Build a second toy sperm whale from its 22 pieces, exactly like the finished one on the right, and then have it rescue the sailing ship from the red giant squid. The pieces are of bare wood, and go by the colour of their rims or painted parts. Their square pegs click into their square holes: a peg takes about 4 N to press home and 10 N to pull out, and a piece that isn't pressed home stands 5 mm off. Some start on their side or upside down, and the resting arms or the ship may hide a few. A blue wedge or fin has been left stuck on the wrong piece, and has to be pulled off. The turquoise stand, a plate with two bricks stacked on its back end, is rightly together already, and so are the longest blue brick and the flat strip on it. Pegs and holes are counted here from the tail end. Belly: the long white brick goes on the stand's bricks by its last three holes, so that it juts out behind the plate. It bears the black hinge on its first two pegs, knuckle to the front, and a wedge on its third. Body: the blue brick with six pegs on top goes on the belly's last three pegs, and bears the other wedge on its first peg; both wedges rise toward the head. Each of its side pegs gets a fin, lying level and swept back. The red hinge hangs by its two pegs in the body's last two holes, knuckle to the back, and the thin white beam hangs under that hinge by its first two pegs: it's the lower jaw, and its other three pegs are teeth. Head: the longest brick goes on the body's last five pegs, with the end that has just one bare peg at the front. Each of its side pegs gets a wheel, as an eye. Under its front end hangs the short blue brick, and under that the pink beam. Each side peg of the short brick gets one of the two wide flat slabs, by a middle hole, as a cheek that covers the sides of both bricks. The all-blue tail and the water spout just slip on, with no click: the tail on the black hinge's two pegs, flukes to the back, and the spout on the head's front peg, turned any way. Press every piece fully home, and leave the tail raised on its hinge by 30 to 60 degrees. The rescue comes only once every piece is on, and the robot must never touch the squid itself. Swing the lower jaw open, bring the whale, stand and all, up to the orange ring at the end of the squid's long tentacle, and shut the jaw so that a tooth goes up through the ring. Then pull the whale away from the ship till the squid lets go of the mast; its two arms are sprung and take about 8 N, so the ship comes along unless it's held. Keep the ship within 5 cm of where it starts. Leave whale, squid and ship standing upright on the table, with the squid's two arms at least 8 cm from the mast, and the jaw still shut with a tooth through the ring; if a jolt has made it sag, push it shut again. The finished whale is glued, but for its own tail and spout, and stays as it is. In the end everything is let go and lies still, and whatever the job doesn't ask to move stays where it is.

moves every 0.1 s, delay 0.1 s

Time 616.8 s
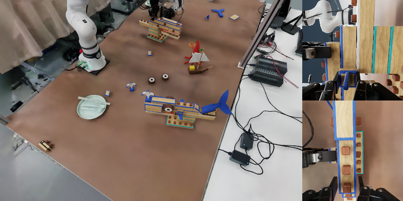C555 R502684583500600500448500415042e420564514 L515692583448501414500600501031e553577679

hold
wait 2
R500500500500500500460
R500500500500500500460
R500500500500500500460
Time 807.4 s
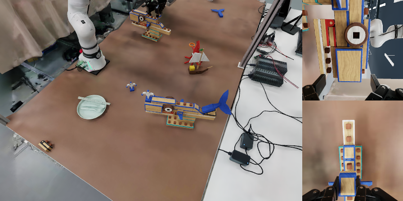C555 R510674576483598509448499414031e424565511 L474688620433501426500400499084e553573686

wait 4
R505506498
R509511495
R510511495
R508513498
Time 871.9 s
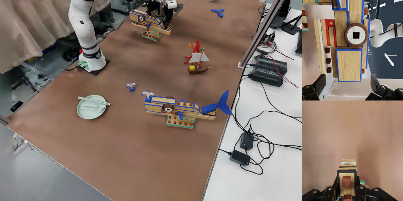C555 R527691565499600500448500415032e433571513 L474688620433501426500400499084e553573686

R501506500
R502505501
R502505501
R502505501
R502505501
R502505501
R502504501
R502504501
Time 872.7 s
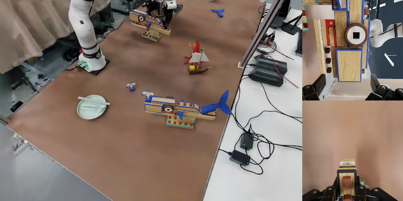C555 R527692565499600500447500415032e433571513 L474688620433501426500400499084e553573686

R502503501
R501503501
R501502501
R501502501
R501502501
R502501501
R502502502
R503502502
R503502502
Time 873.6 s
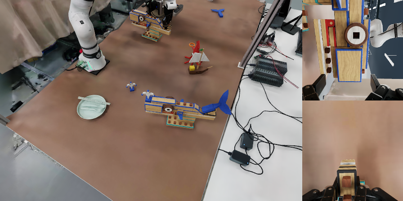C555 R527693565499600500447500415032e434572513 L474688620433501426500400499084e553573686

R503500502
R503497502
R503496502
R503496502
R503496502
R503496502
R503496502
R503496502
R503496502
R501500501
R500504500
R499507499
R497510498500499501490
R496513498
R495516497
R495515497
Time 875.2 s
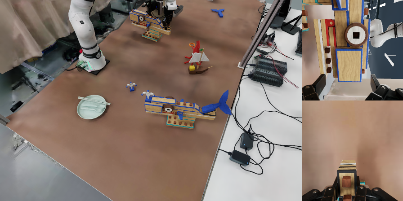C555 R527694565499600500447499415032e435572514 L474688620433501426500400499084e553573686

R494516496499499502490
R492517495
R492516495
R491519495499499503490
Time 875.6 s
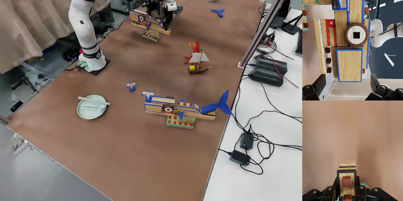C555 R527695565499600500447499415032e435573514 L474688620433501426500400499084e553573686

R489521494499499503490
R489522494499499503490
R489522494499499503490
R489522494499499503490
R489522494499499503490
R489522494499499503490
R489522494499499503490
R489522494499499503490
R489522494499499503490
R489522494499499503490
R493515496499500502490 L514495502501501497474
R493515496e504503501 L514494502501501497474e477481514
R493515496e504503501 L513495503501501497475e473480512
R493515496e504503501 L506496506501502498490e470481507
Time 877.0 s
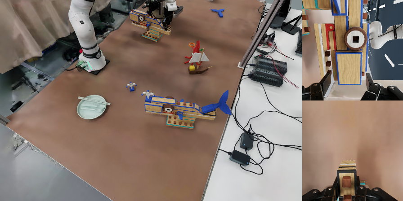C555 R527695565499600500447499415032e435573514 L478687618434502425498400499057e551571687

R493515496e504503501 L501497509501503499500e470484503
R496508498499500501490 L512492511502504496500
R496508498e502501500 L510492510502504496500e455474517
R496508498e502501500 L509492508501503496500e458477516
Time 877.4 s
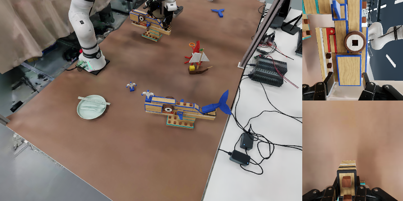C555 R527695565499600500447499415032e435573514 L480687619434503425497400498058e546568689

R496508498e502501500 L504493508501503497500e465483511
R496508498e502501500 L500496508501503499500e473489505
R499501500500500500490 L512492508501503496500
R500500500 L514492506501502496500
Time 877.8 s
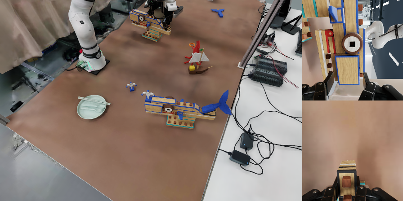C555 R527695565499600500447499415032e435573514 L482685620432506426494400498058e536563693

L528490505502503493500
L537490504502503491500
L546491503503503489500
L539495503503502490500
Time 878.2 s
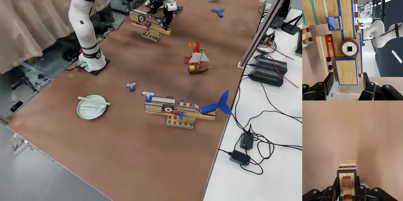C555 R527695565498600500447499415032e435573514 L491682620431511429487401497058e528559699

R500500500500500500520 L542499501504501490500
R500500500500500500520 L544502499504502489500
R500500500500500500520 L550504497504502488500
R500500500500500500514 L543503495504501491500
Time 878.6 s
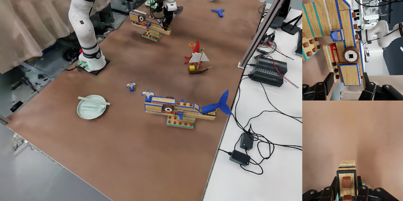C555 R527696565498600500447498415051e435573514 L502681621431519430478403495058e523557705

R501482500 L545503495504501491500
R502464500 L546504497504502491500
R501450499 L553505497504502489500
R497453496 L545504497503501491500
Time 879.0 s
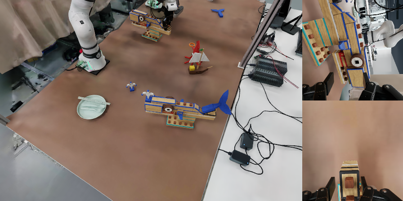C555 R529693566499600500447499415052e435572514 L512681621431526433470405493058e522556707

R490459485500498502500 L547504499503501491500
R484468474500497504500 L547504502503501491500
R480474465501495505500 L554504504504501490500
R480480469501495505500 L546503502503500492500
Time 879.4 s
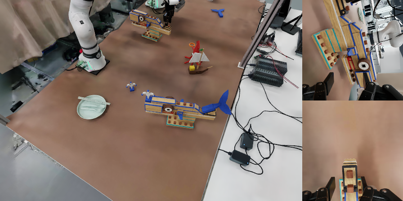C555 R529683562497600500448498415052e432570511 L525681622433534434462408492058e523556708

R475486464502494506500 L547503504503500492500
R470491460502493507500 L548504506503501491500
R467495454502491508500 L553505509504502490500
R470494462502493506500 L545504506503501492500
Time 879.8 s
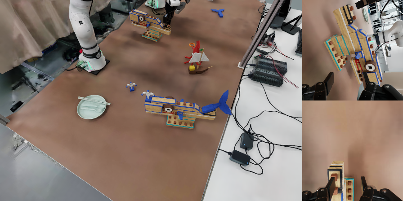C555 R526683553491600500452496412052e431568508 L535682624434540436455411491058e524556709

R470494460502493506505 L547504508503500492500
R468493459502492507505 L548506511503501492500
R466493455503491508505 L553506515503501491500
R470492462503493506500 L545506511503501493500
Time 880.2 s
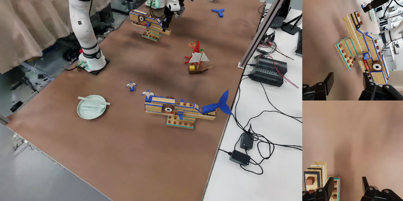C555 R521685541484599501458494409057e429566504 L547681628437547438447416490058e526556711

R470492460503493506500 L546506513503500492500
R469492459502493506500 L547507515503501492500
R466493455503492508500 L551508519503501491500
R470492463503493506500 L544507515503501493500
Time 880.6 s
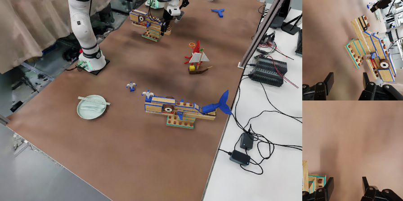C555 R516686530478597500464492407057e428565501 L558681632440553440440421489058e527556712

R470491462503493506500 L545508517503501493500
R469491460503493506500 L546509519503502492500
R467491456503492507500 L551509523503502491500
R471490464503493506500 L544509518502501493500
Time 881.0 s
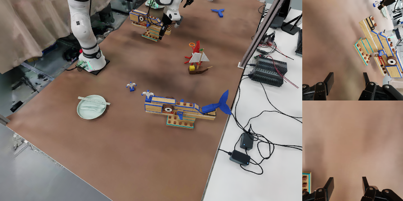C555 R512687519472596500470491405057e427564498 L568680638444560443434426487058e527556713

R470490462503493506500 L545509521502501492500
R469489460503492506500 L545511523502502491500
R467489455502491507500 L549512527502503489500
R471489463502493505500 L542511522501503491500
